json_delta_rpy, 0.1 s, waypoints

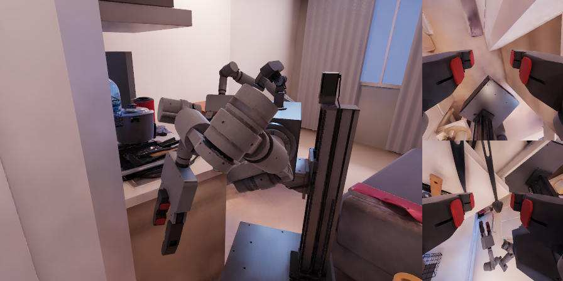R 396 -201 267, -12 64 -76, -98 -18 0, 106. L 393 440 150, 28 2 -96, 63 -76 17, 106. Base. Head -13 40. Camera 14 1059 753, 30 -89 -34, -95 -31 0

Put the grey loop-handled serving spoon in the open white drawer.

{"right": {"position": {"x": -0.8, "y": 6.4, "z": -2.5}, "rotation": {"roll": -1.0, "pitch": 0.1, "yaw": 1.1}}, "left": {"position": {"x": -0.2, "y": 0.1, "z": -0.2}}, "head": {"pan": 0.1, "tilt": -0.1}}
